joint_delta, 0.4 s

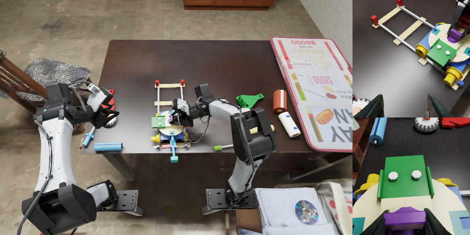R joints 17 106 64 -22 -57 -60, 329 -3 109, -2 87 -49, 100 2 0, 31. L joints 19 69 66 -58 45 53, 291 227 247, 55 -56 -62, -71 -70 0, 41. Camera -98 -2 843, 51 -2 -86, -2 -100 2

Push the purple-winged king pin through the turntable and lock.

R550381281875664837469 L500500500500500500499
